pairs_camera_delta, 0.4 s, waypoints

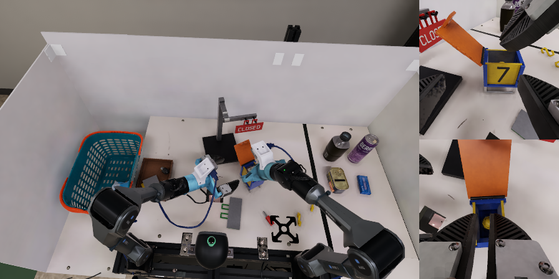R 168 108 912, -24 5 97, 91 -34 24, 15. L 70 121 926, 84 -18 52, 47 72 -51, 96. Camera 952, 1 -57 -82

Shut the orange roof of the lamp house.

R: position x=+56 y=-35 z=-21 rotation rx=+5.0 ry=+3.4 rz=+9.7 grip=+1 | L: position x=+27 y=-42 z=+21 rotation rx=+1.1 ry=+1.9 rz=-1.2 grip=+1
